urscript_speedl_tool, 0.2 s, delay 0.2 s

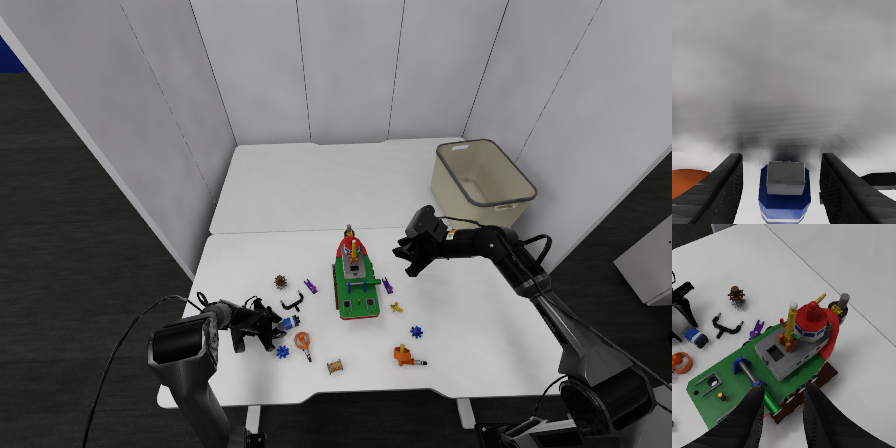R 139 586 419, -63 66 41, 55 1 83, 24. L -199 910 358, 48 86 18, -39 2 92, 45. Camera 929, -2 76 65, 100 3 0

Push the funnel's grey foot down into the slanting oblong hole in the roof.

speedl(in_tool([0.000, 0.000, 0.000, 0.00, 0.00, 0.00]), a=5) # right
rq_move(191) # right
speedl(in_tool([0.001, -0.002, 0.000, 0.00, 0.01, -0.02]), a=5) # left
rq_move(253) # left
